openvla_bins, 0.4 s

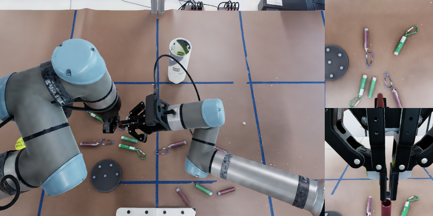R -129 55 689, -91 15 39, 0 -94 35, 12. L -140 32 633, 0 36 93, 0 -93 36, 7. Camera 795, 1 -35 -94

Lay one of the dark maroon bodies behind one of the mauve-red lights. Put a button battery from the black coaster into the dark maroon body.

128 128 128 128 128 128 0 128 129 131 128 128 128 1
